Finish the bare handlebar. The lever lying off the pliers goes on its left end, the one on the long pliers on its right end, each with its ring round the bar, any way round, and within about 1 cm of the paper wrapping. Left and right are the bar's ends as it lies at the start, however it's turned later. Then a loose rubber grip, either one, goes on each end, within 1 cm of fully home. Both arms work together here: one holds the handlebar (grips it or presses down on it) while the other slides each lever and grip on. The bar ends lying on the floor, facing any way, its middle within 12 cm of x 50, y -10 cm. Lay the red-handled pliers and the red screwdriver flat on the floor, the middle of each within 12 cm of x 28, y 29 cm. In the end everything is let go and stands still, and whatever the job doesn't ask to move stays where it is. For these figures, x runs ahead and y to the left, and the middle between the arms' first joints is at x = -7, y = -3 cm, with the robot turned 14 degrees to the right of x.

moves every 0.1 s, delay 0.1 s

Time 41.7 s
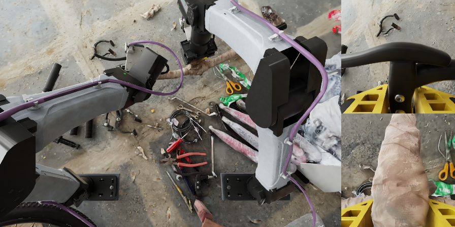C575 R520639338504599511595493532045 L462633323463566565591539512021

R473500490498500507490 L511484498503512487490
R478500493499500506490 L508485498504511487490
R482500495499500505490 L504486498504510488490
R489500498 L499488496503508491490
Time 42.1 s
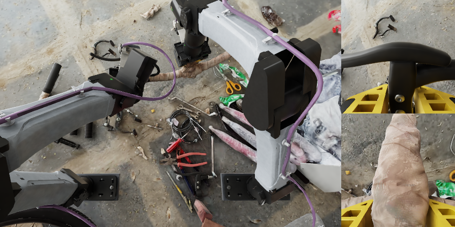C575 R514639336498600510595499533045 L461630322473568568594533505021

R497500500 L495490497502506494490
R502500502 L500492497502505494490
R505500503 L501492497502504494490
R507500504 L500492496501504495490
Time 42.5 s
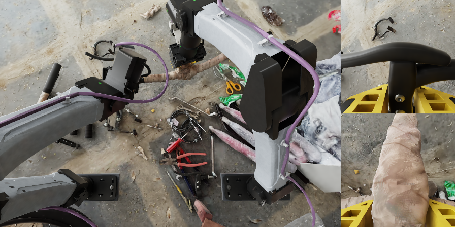C575 R511639335495600509595502532045 L458629322475568569595531503021

R507500504 L497492495501504495490
R506500504 L495492495501503495490
R506500503502500497490 L493492494501503496490
R506500504502500497490 L493493494501502497490
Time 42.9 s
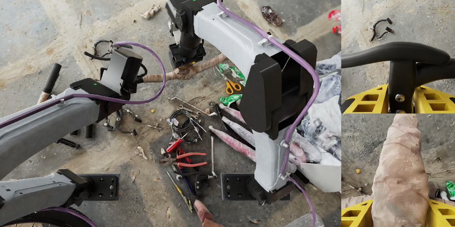C575 R510639334494599508595503532045 L458629321478568570596529501021

R507500504502500497490 L494493494501501497490
R507500504502500497490 L495493495
R507500504502500497490 L495494495
R507500503501500497490 L495494495
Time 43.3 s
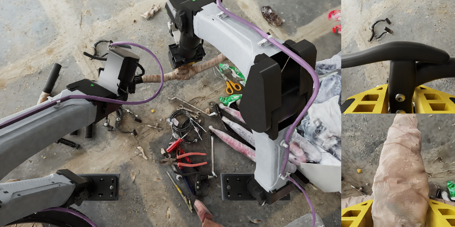C575 R510639334494599508594503533045 L457629321479568570596528501021

R507500503501500497490 L495493495
R507500503501500497490 L495494496
R507500504502501497490 L496495497
R508500505502501496490 L496495498
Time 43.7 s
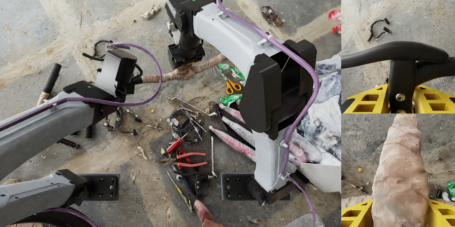C575 R510639334493599508594504534045 L457628321481569570597526500021

R508500504502501496490 L507502503502500498490
R508500504502501496490 L518509508502500496490
R508500505502501496490 L525510510502499496490
R507500504502501497490 L531510512502499497490
